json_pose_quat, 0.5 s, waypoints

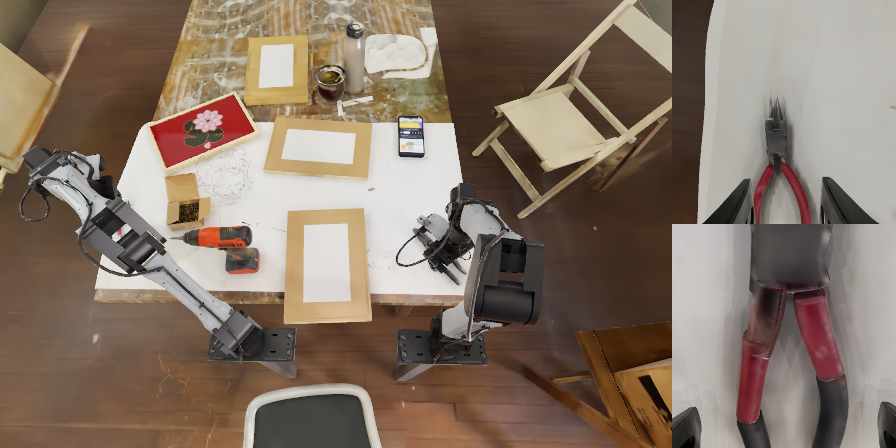R 226 -262 25, -1 0 -100, 63 -78 0, 85. L 367 643 98, 40 10 -91, 26 -97 1, 34. Camera -148 2 933, 46 3 -89, 2 -100 -2
{"right": {"position": [0.226, -0.262, 0.025], "rotation": [0.000, 0.943, 0.333, -0.005], "gripper": 0.085}, "left": {"position": [0.367, 0.643, 0.098], "rotation": [0.022, -0.969, -0.127, -0.211], "gripper": 0.034}}

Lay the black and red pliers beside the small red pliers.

{"right": {"position": [0.225, -0.262, 0.009], "rotation": [0.000, 0.943, 0.333, -0.006], "gripper": 0.046}, "left": {"position": [0.367, 0.643, 0.095], "rotation": [0.020, -0.970, -0.128, -0.208], "gripper": 0.033}}
